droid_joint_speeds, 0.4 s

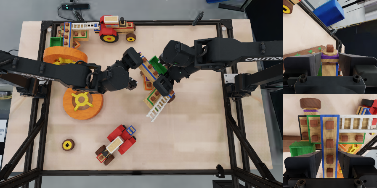R joints -4 82 68 -43 -9 41, 0 -95 191, -11 52 -84, -71 55 44, 32. L joints -5 99 73 -13 -47 78, 83 0 225, 68 -59 -43, 9 -52 85, 31. Camera -172 -22 805, 20 0 -98, -1 -100 0

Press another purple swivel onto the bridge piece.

[0.00, -0.01, 0.00, 0.03, 0.01, 0.01, 1.00, -0.01, 0.03, 0.02, -0.02, -0.06, -0.14, 1.00]
